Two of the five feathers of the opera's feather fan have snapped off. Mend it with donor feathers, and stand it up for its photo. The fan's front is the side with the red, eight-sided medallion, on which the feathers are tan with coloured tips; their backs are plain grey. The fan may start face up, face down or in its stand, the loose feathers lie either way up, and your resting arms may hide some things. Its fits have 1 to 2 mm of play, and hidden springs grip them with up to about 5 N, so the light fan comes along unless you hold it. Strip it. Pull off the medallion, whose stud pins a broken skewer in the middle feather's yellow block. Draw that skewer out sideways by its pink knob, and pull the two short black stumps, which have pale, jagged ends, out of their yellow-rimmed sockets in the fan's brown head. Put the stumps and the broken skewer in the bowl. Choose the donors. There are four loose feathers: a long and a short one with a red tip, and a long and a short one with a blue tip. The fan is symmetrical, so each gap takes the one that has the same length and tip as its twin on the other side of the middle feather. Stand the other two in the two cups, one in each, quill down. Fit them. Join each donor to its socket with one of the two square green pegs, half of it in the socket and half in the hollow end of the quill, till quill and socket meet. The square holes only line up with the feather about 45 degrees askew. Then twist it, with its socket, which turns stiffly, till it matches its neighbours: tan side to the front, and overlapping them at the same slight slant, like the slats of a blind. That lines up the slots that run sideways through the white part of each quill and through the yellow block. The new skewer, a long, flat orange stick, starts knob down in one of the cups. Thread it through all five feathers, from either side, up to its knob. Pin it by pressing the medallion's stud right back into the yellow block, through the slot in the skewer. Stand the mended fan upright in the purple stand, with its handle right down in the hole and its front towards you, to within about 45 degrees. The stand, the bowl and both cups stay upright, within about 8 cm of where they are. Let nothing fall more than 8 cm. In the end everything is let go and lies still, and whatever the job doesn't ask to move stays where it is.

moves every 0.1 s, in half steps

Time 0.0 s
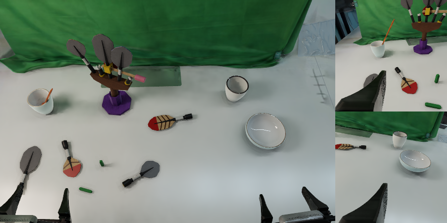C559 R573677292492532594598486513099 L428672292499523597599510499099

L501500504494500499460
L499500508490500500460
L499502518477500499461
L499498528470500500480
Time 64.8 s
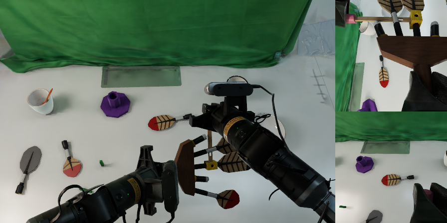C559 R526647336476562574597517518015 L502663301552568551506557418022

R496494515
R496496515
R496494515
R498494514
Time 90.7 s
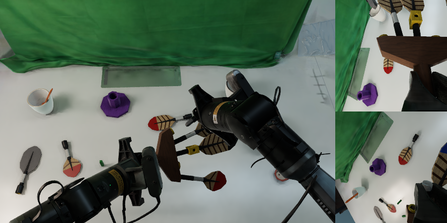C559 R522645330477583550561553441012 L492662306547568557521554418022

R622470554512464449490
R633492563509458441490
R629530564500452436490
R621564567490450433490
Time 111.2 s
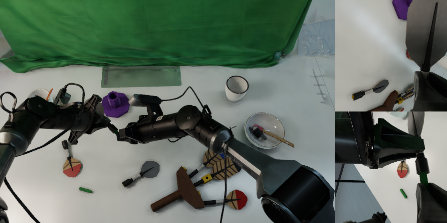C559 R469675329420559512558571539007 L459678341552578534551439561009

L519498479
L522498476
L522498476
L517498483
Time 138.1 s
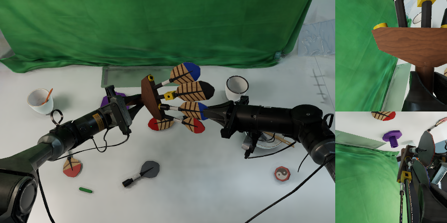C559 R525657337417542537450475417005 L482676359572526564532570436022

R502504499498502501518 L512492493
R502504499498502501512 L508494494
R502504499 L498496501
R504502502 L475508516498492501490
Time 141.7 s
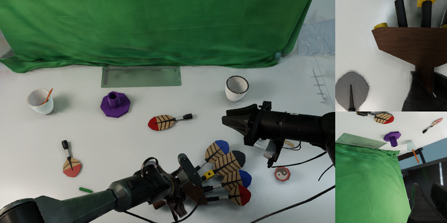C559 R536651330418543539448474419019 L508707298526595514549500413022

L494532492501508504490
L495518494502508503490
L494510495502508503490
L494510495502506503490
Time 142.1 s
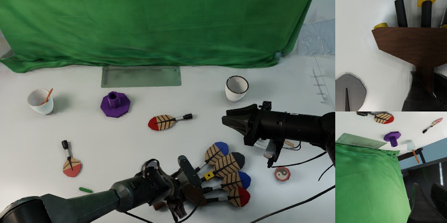C559 R536651330418543539448474419019 L509709298527595514549500413022

L492510493501506504490
L492510493501506504490
L492508493501506504490
L496506495502506503490
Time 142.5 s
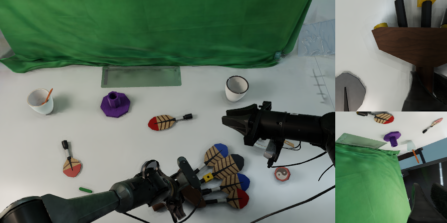C559 R536651330418543539448474419019 L508710297526596514548500412022

hold
hold
hold
hold
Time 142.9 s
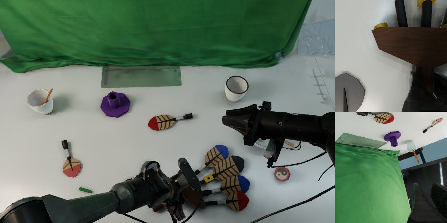C559 R536651330418543539448474419019 L508710297525596514546501411022

hold
L500500500500500500520
L500500500500500500520
L500500500498500501516
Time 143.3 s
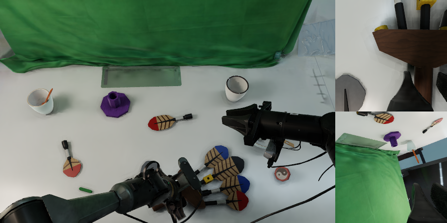C559 R536651330418543539448474419019 L508710298526595515546501411040

hold
L496500498
L496500498
L496502498
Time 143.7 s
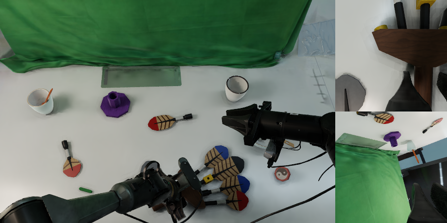C559 R536651330418543539448474419019 L508710297526596514546501411041

hold
hold
L493484498
L490470497
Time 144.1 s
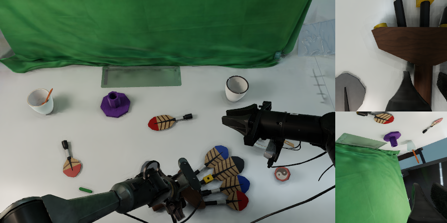C559 R536651330418543539448474419019 L507710297524596514546501411041

L481442494
L475418496500496497500
L446432535497472500500
L418454575492450503500
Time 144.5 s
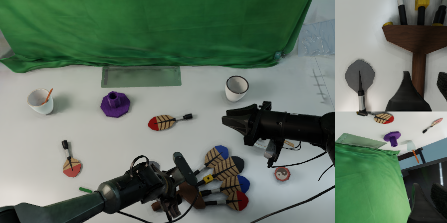C559 R536651330418543539448474419019 L502700299523596514551500414041

L391474598489432505500
L377480603488424504500
L368480594488422504500
L361480587491420504500
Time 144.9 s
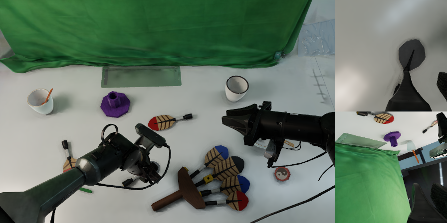C559 R536651330418543539448474419019 L485697313515598515579497438041

L354478575491420504500
L349476564491420504500
L343476550490420503500
L341476540490418503500
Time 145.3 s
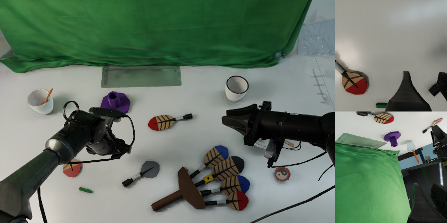C559 R536651330418543539448474419019 L458694326505599512599497485041

L339476524490418503500
L338474512491418504500
L356490504492428503500
L376504499494438502500
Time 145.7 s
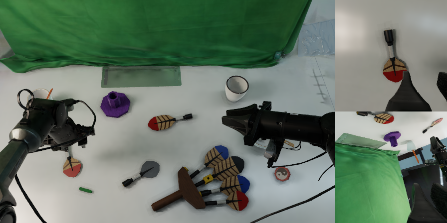C559 R536651330418543539448474419019 L433692328499600507596499528041

L422522502497462502500
L460536507500480503500
L485532506500492503500
L491524502
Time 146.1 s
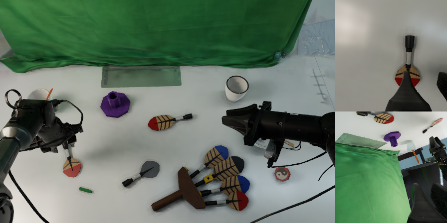C559 R536651330418543539448474419019 L426695329497600506592500540041

L493514498
L493510498
L492510496
L492510496
L495508496
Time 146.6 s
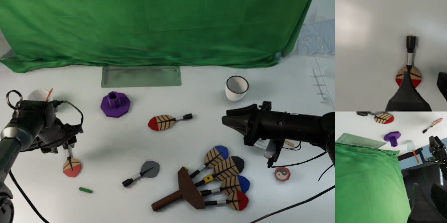C559 R536651330418543539448474419019 L426696329497600506592500540041

L496506498
hold
hold
hold
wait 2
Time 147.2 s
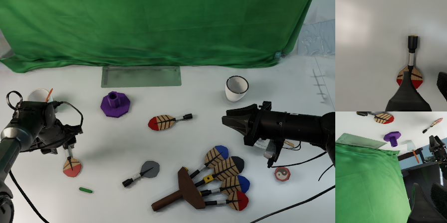C559 R536651330418543539448474419019 L426696329496600506591501540041

L498510501499500498486
L496522505499500498486
L493540508499500496493
L493552510
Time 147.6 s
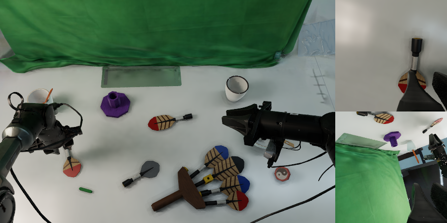C559 R536651330418543539448474419019 L424701329497600505591501541027

L494560509
L500560510
L503546508
L505532506
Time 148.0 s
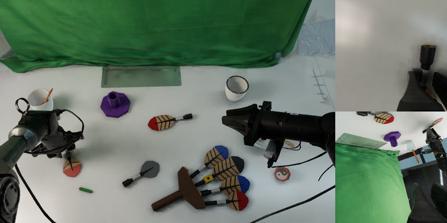C559 R536651330418543539448474419019 L423710330497600505591501541027

L505516504
L507506502
L506502501
L506500501
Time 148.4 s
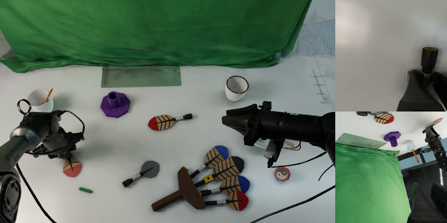C559 R536651330418543539448474419019 L423712331497600506591500541027

L506500501
L506500501
L504500499
hold
hold
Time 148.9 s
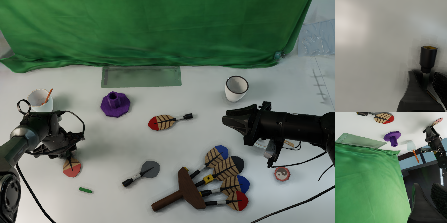C559 R536651330418543539448474419019 L423712330498600505591500541027

hold
hold
L500500500500500500473
L500500500500500500473
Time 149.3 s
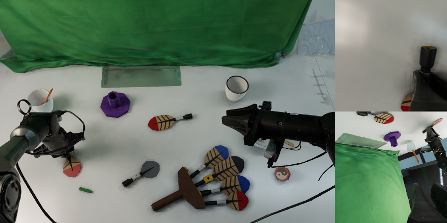C559 R536651330418543539448474419019 L423712330498600505591499541011

L500500500500500500487
L500500500500500500491
L500500500500500500491
L500500500500500500491
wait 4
R494500505497500502500 L500484500
R489502508495500504500 L500468500
R477504519492500509500 L514442509505494496491
